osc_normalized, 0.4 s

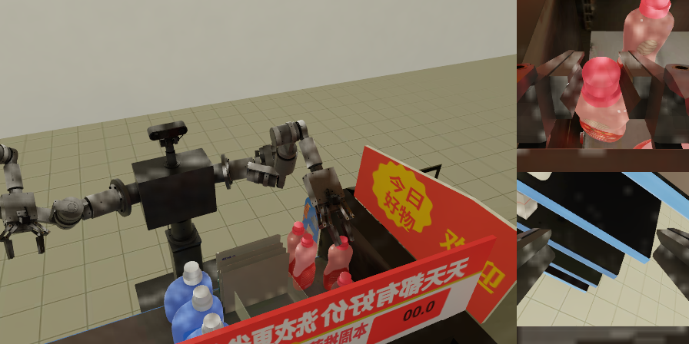R 389 -548 65, 78 -1 -62, 30 -87 40, 74. L 852 304 206, 80 -2 -60, -3 -100 0, 26. Base. Camera 1474 -236 973, -75 34 -56, 41 91 0

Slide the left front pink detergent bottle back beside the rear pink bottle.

[0.000, 0.000, 0.000, 0.000, 0.000, 0.000, -0.99, 0.006, 0.000, 0.009, -0.009, -0.021, 0.004, -0.46, 0.000, 0.000, 0.000]
